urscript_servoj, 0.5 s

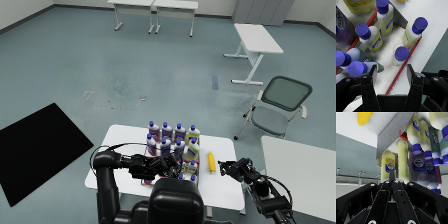R joints 109 -93 -28 110 -93 24 26, 364 -301 309, 63 47 -62, -60 80 0, 0. L joints -101 23 1 -110 43 -38 34, 302 -28 235, 23 -41 -88, -85 -52 2, 54. Camera -42 8 1223, 65 4 -76, 9 -100 3
servoj([1.9026, -1.6221, -0.4959, 1.9167, -1.6150, 0.4209, 0.4514]) # right
rq_move(255) # right
servoj([-1.7623, 0.4080, 0.0165, -1.9193, 0.7490, -0.6619, 0.5940]) # left
rq_move(97) # left

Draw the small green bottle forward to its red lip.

servoj([-1.9638, 0.3622, 0.2066, -1.8161, 0.4851, -0.5815, 0.6295]) # left
rq_move(96) # left
